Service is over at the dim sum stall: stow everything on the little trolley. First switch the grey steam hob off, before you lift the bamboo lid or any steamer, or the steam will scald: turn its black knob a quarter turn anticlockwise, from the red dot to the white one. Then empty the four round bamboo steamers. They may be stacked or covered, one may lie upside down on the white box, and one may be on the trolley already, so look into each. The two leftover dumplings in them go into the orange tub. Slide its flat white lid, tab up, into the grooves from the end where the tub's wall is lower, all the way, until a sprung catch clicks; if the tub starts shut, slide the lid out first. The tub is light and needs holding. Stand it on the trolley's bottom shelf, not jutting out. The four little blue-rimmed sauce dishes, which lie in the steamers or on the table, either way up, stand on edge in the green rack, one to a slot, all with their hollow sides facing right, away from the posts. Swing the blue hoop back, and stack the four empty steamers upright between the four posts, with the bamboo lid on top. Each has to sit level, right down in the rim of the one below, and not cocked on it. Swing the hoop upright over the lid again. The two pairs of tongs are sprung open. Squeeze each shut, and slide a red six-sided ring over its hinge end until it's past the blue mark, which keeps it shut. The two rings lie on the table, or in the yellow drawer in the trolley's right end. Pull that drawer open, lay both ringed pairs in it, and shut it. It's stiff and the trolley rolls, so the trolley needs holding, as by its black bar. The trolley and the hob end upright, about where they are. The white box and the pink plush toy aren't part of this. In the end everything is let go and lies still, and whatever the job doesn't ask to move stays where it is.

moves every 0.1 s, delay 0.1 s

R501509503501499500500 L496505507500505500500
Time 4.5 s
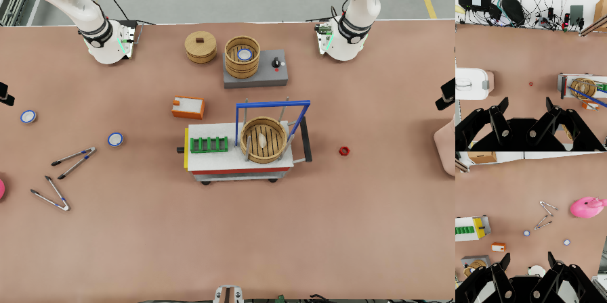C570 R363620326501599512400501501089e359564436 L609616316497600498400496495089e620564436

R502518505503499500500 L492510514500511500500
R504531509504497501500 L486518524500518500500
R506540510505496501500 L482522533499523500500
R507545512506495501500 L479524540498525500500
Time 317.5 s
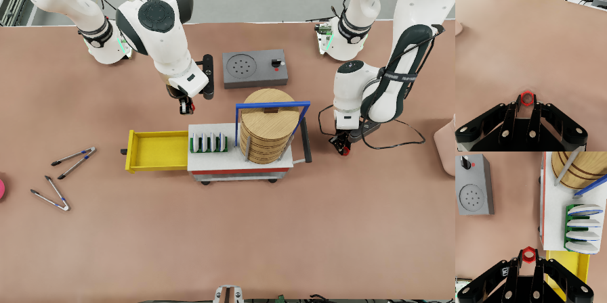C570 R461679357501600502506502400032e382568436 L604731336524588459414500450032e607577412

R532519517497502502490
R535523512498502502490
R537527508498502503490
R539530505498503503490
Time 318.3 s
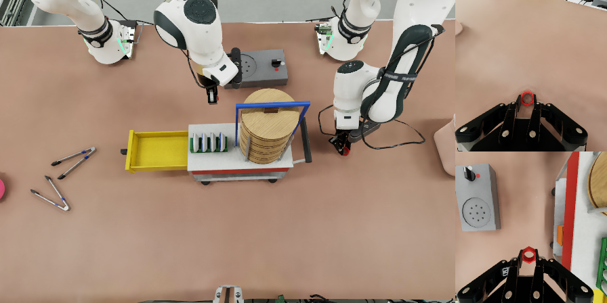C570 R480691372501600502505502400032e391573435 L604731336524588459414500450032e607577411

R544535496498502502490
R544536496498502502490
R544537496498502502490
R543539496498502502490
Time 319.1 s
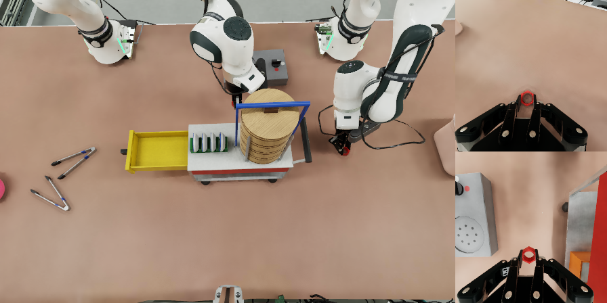C570 R500709377501600502505502400032e407586429 L604731336524588459414500450032e607577411

R542542494498502501490
R532532492498502501490
R528532492498502501490
R524530491498502502490
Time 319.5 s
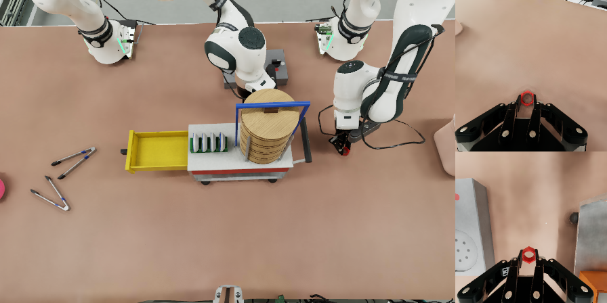C570 R509718379501600502505502400032e415595427 L604731336524588459414500450032e607577411

R522529492497502501490
R518529492497502501490
R514528492498502501490
R511525492498502502490
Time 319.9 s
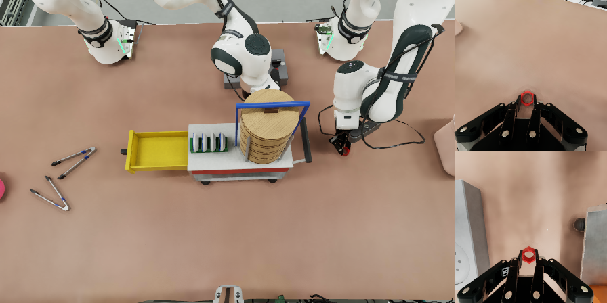C570 R513724379501600502505502400032e418600426 L604731336524588459414500450032e607577411

R509521491498502502490
R508519491498502501490
R508518491498502501490
R507519492498502501490
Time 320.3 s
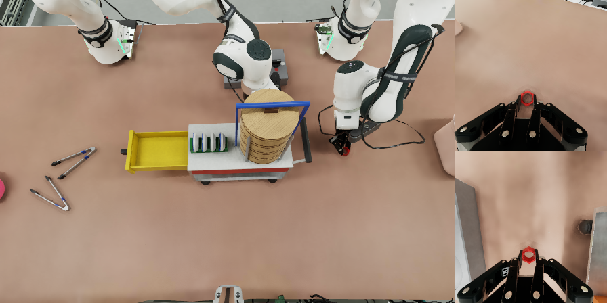C570 R514728379501600502505502400032e420603425 L604731336524588459414500450032e607577411

R507519492498502501490
R507518492498502501490
R506515492498502501490
R506512492498502501490
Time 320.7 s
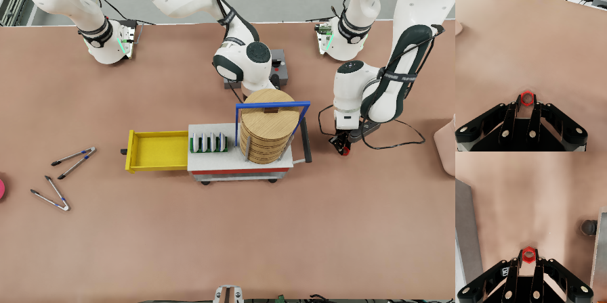C570 R514731379501600502505502400032e420604425 L604731336524588459414500450032e607577411

R506510492498502501490
R506509492498502501490
R506510492498502501490
R506509493
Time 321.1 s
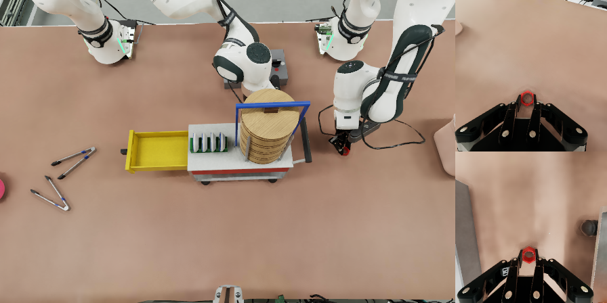C570 R514731378501600501504501400032e421605425 L604731336524588459414500450032e607577411

R505507495
R504503497
R500503498
R498503500
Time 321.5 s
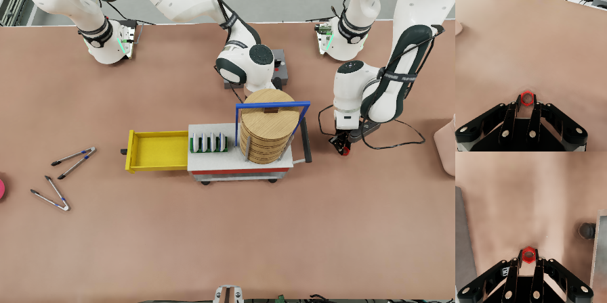C570 R516733377500600500503500400033e422608424 L604732336524588459414500450032e607577411

R498503500
R498503500
R498503500
R498503500
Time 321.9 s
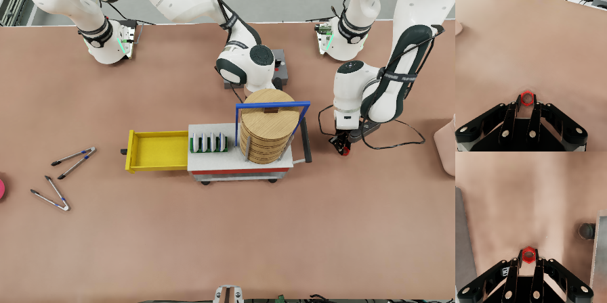C570 R516733377500600500503500400033e422608424 L604732336524588459414500450032e607577411

R498503500
R498503500
R498503500
R498503500
R498503500500500501517
R498503500500500501517
R498503500500500501517
R498502500500500501512
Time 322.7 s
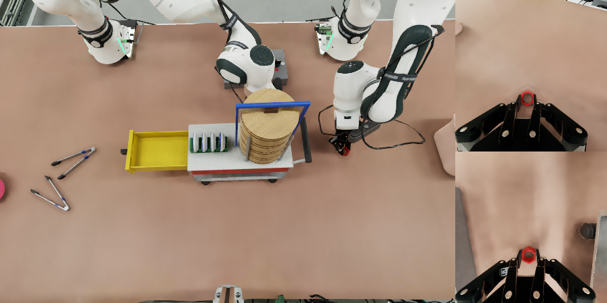C570 R516733377500600500503500400043e422608424 L604732336524588459414500450032e607577411

R500500500
hold
hold
hold
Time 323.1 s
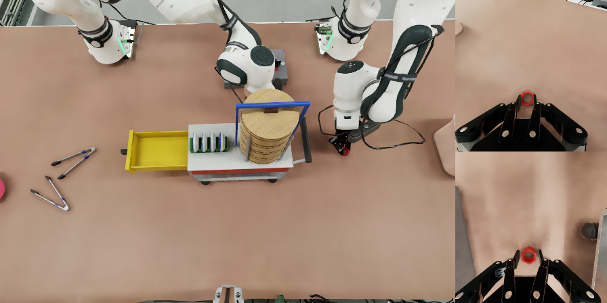C570 R516733377499600500503500400049e422609424 L604732336524588459414500450032e607577411

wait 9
R499490500
R499480500
R492466500500499499500
R486452500
R471453500499497498500
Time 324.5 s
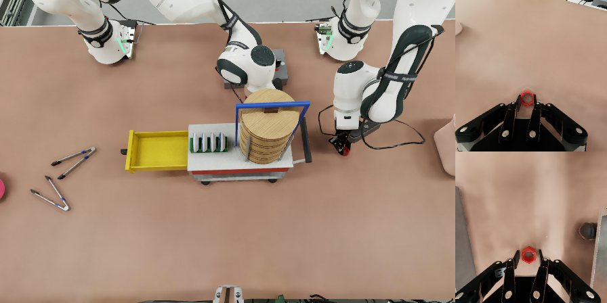C570 R516732376499600500503500400049e422608424 L604732335524588459414500450032e607577411

R455458503499495499500
R443469506500493499500
R439477508500492498500
R438481509500491497500
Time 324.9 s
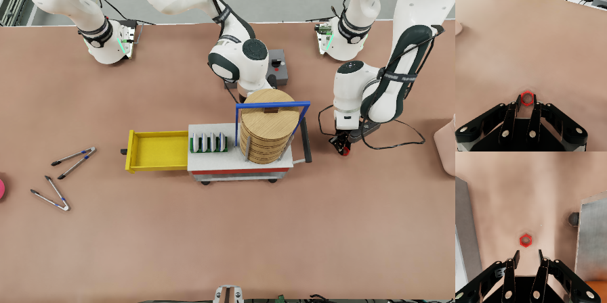C570 R508725374499600499504499400049e416599424 L604732335524588459414500450032e607577411

R438482511499491497500
R439482511499491497535
R440481512499491497535
R440480511499491497535
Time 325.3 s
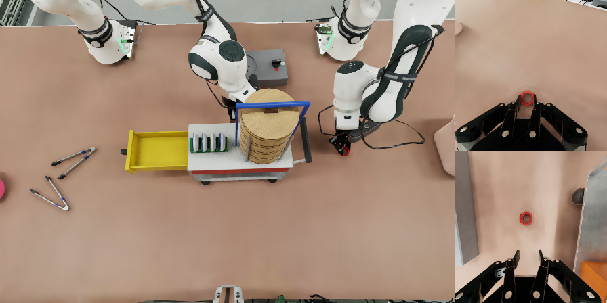C570 R493725374500600499510499401056e409590424 L604732335524588459414500450032e607577411

R440480510499492497522
R440480509498492497510
R441480509498492497500
R441481508498492497500
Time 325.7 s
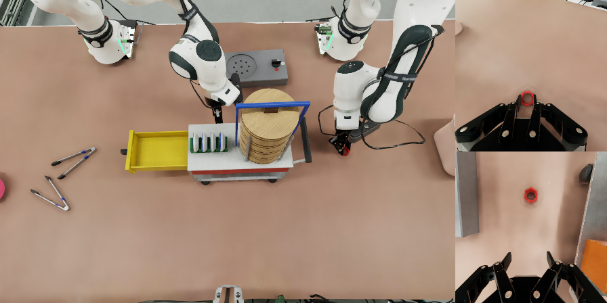C570 R478725374501600498516498401085e402583425 L604732335524588459414500450032e607577411

R441481508498493497500
R441481507498493497500
R442481507498493497500
R442481507497493496500
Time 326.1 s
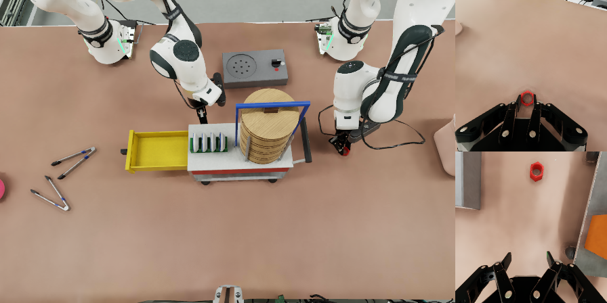C570 R464725373502600498520497402085e395578427 L604732335524588459414500450032e607577411

R443481507497494496500
R443481507497494496500
R443481507497495497500
R443481506497495496500
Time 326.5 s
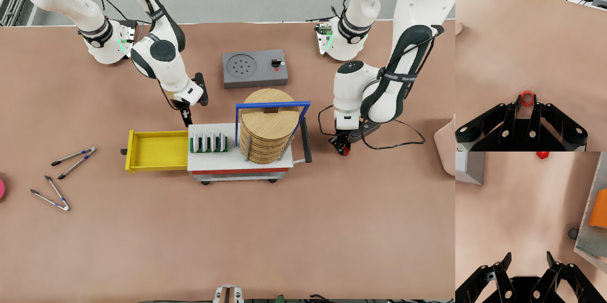C570 R449724371503600496525495403085e388574428 L604732335524588459414500450032e607577411

R444481506497496496500
R444481505498496496500
R444482504498496496500
R445482503498496497500
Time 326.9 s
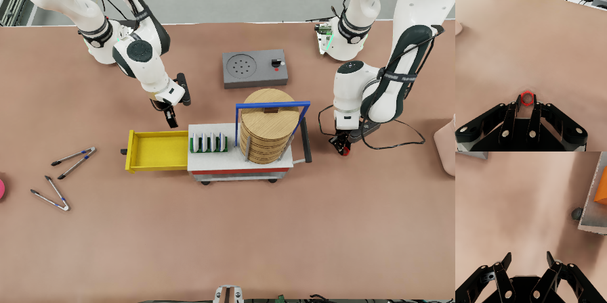C570 R434724370504600495529494404085e381570430 L604732335524588459414500450032e607577411

R445482502497496497500
R446483502497497497500
R446483501497497497500
R446483500497496497500
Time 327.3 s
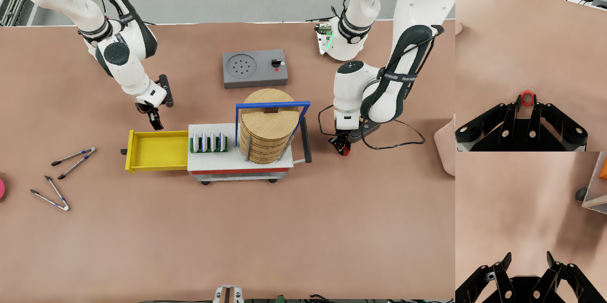C570 R420723367505600495532494405085e376568431 L604732335524588459414500450032e607577411

R447483499497496497500
R448483498498496497500
R448483497498496497500
R449484496498495498500
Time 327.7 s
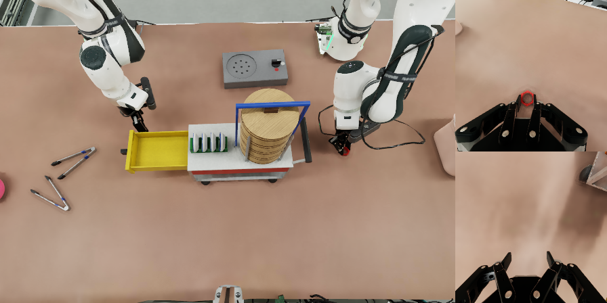C570 R406722364505600495535493407085e371567432 L604732335524588459414500450032e607577411

R450484496499495498500
R452485497500495498500
R453484497500495498500
R455484494500495498500
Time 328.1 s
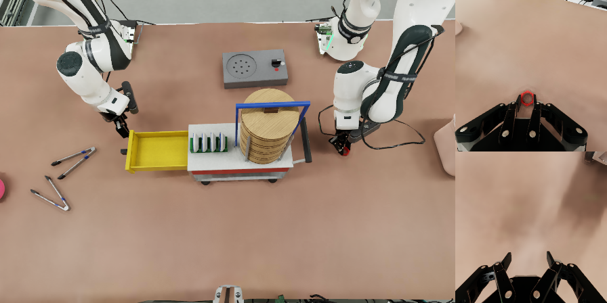C570 R391722359505600495540494409085e368566432 L604732335524588459414500450032e607577411

R457484492500495498500
R459484488500495498500
R461484486500495498500
R462485484500495498500
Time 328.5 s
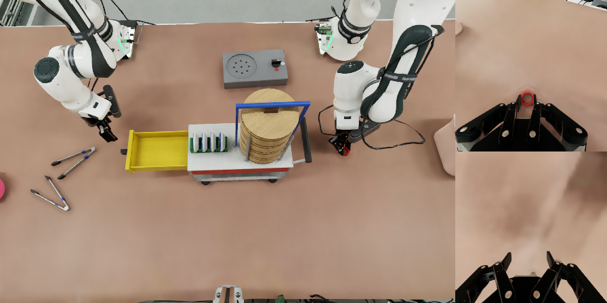C570 R377721354504600496544495410085e365566431 L604732335524588459414500450032e607577411

R462488483500495498500
R462490481501495499500
R462493479501495499500
R463495476501495499500
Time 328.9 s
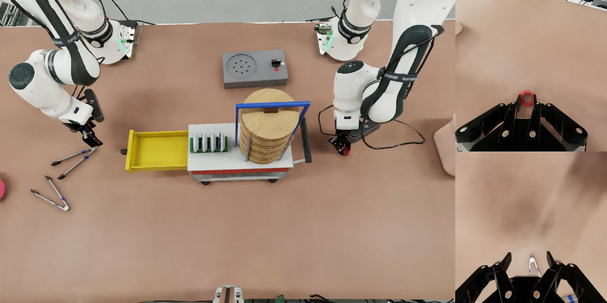C570 R365718348504600497548496412085e362567430 L604732335524588459414500450032e607577411

R463497474501495500500
R464497473501495500500
R465497472501494500500
R465496471501494500500
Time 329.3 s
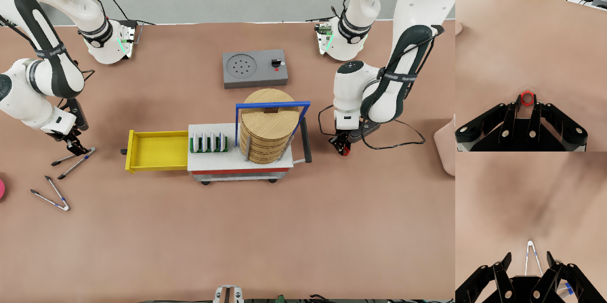C570 R353717340502600499551498414085e360569425 L604732335524588459414500450032e607577411

R467496472500494500500
R476495480500495500500
R480495483500496500500
R483495487500496500500
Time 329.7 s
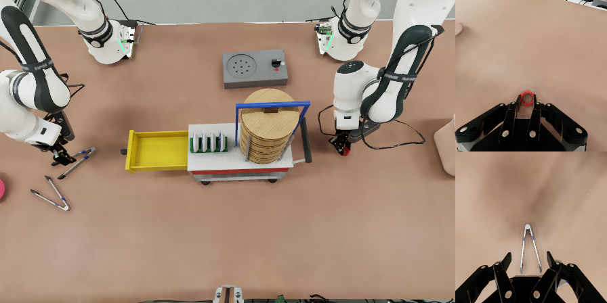C570 R343717332501600500554499416085e359572418 L604732335524588459414500450032e607577411

R484494488500496500500e491503496
R484493490500496499500e490502497
R488493493500496499500
R490493494500497499500
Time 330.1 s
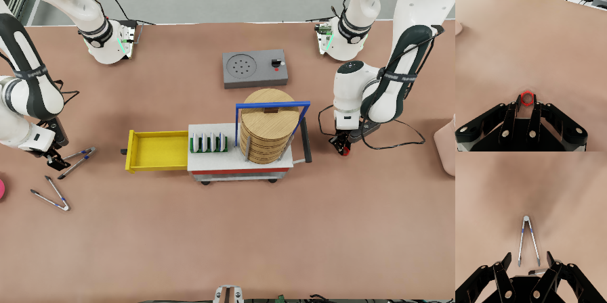C570 R339718328500600500555500417085e357574415 L604732335524588459414500450032e607577411

R493493495500496499500
R495494495500496499500
R494494496500496499500
R493494496500497499500
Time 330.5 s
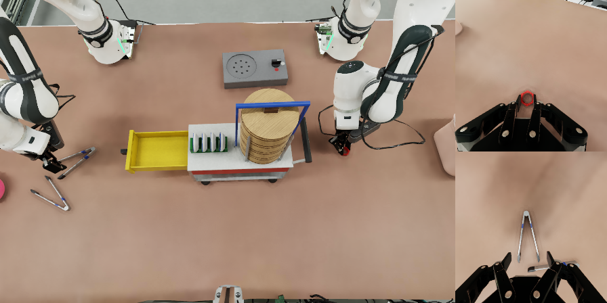C570 R336717326500600501556501417085e356575414 L604732335524588459414500450032e607577411

R494493497500497499500
R496493499499497499500
R498493500499497499500
R499493502499497499500
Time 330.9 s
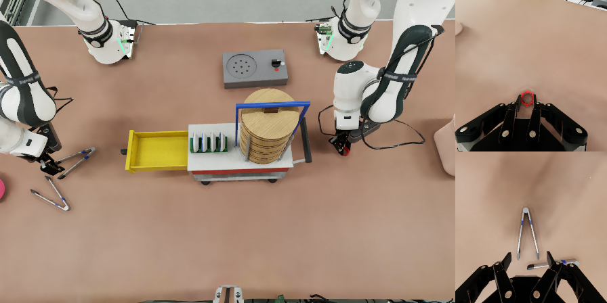C570 R334718324500600501556501417085e356576413 L604732335524588459414500450032e607577411

R500493502499497499500
R500493502499497499500
R500493502
R501493502
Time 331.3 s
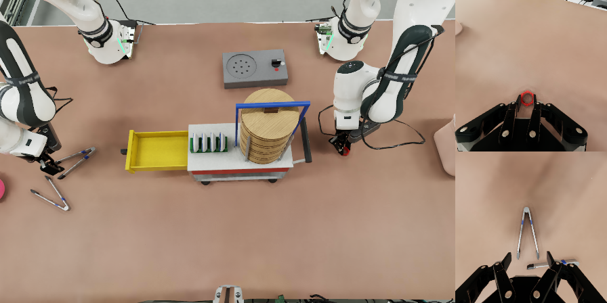C570 R334718324500600501558501418085e356576413 L604732335524588459414500450032e607577411

R502493502
R502493502
R502495503
R502497504
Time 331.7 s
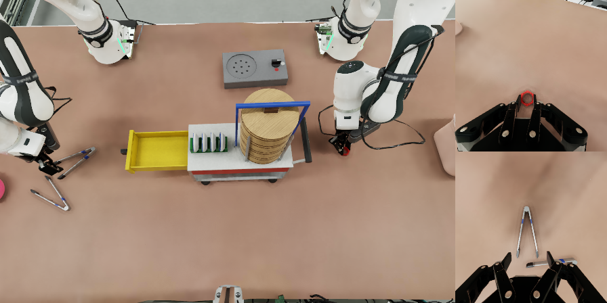C570 R334716323500600500559500419085e356575413 L604732335524588459414500450032e607577411

R502499505
R501501505
R501502504
R501501503
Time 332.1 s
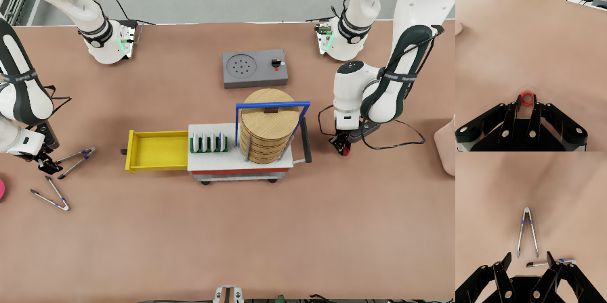C570 R334716324500600500559500419085e356575414 L604732335524588459414500450032e607577411

hold
hold
hold
hold
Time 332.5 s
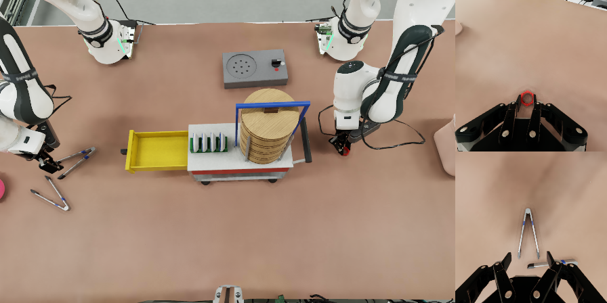C570 R334716325500600500559500419085e356574414 L604732335524588459414500450032e607577411

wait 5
R499509501
R498516503500502500500
R498525505
R498531504500503500500
R498528501
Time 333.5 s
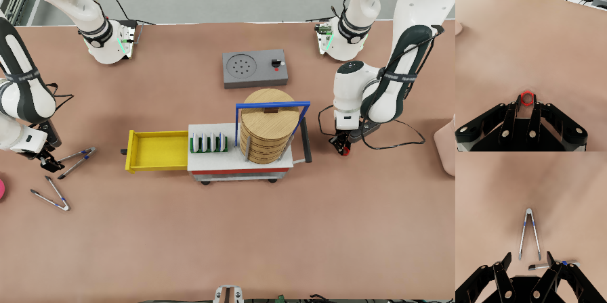C570 R334718327500600500558500419085e356575414 L604732335524588459414500450032e607577411

R498529498
R498527496
R498526495
R498523495
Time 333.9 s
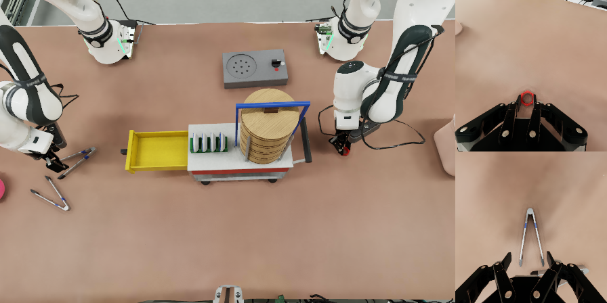C570 R334724328500600500557500418085e355577411 L604732335524588459414500450032e607577411

R499521494
R499519494
R499519493
R498519493
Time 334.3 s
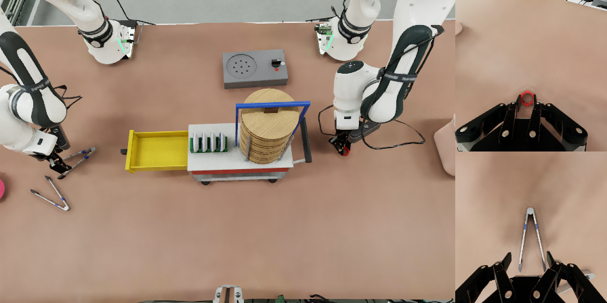C570 R334728328500600500557500418085e355578409 L604732335524588459414500450032e607577411

R498518493
R498516493
R498513492
R498511492
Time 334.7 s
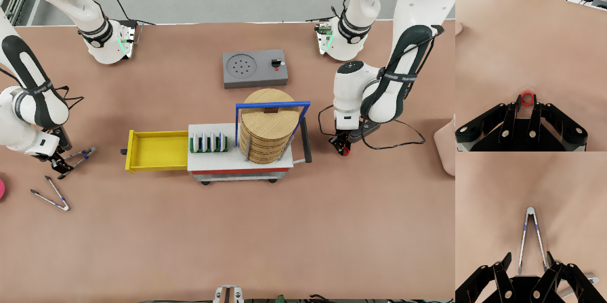C570 R334730329500600500557500418085e355579407 L604732335524588459414500450032e607577411

R499509492
R499509491
R499509491
R498509492
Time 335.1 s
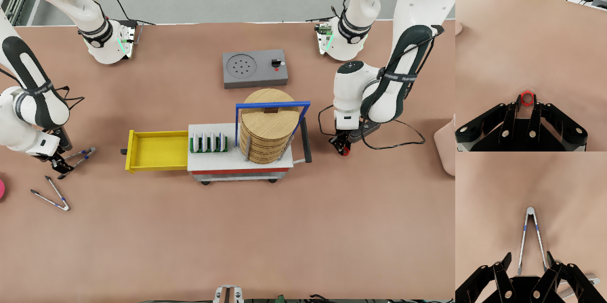C570 R334731328500600500556500417085e355580407 L604732335524588459414500450032e607577411

R498507493
R498505496
R500502498
hold
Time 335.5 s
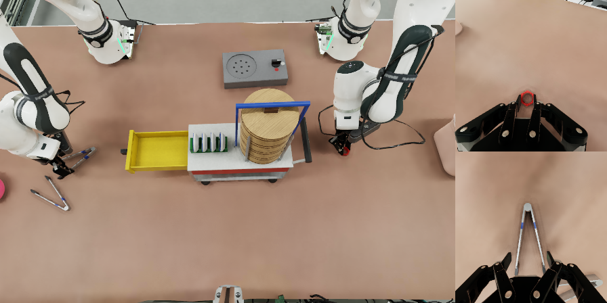C570 R333733327500600500556500417085e355582404 L604732335524588459414500450032e607577411

R501497501
R501496502
R501497502
R501497502
R500497502
R501497502
R501497502
R501497502
R501497502500500500460
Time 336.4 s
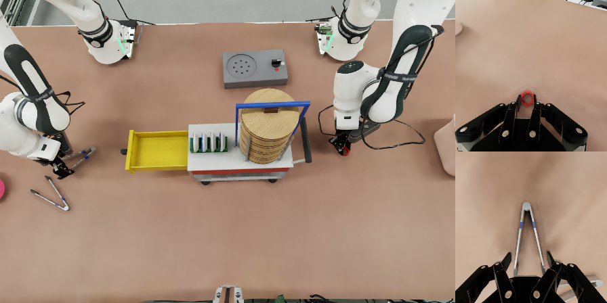C570 R333734326500600500556500417085e355582404 L604732335524588459414500450032e607577411

R501497502501500500460
R501498503501500500460
R500499503501500500460
R500500503501500500460
